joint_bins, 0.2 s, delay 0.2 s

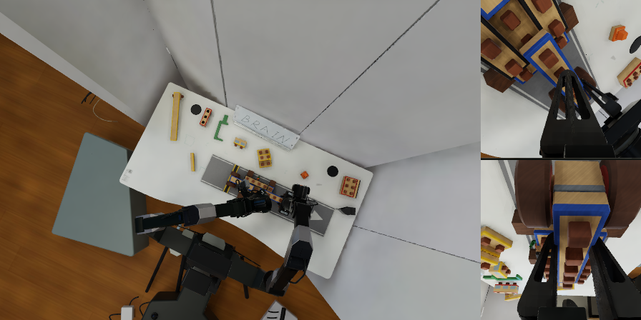R joints 12 120 -83 41 17 102, 361 -208 92, 2 31 -95, -100 -1 -2, 31. L joints -56 144 -130 40 18 -110, 356 -115 134, 47 -29 -83, 73 -40 56, 0. Camera 330 -4 1430, 10 4 -99, 41 -91 0

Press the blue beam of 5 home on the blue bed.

128 128 128 128 128 128 0 128 128 129 127 128 128 0
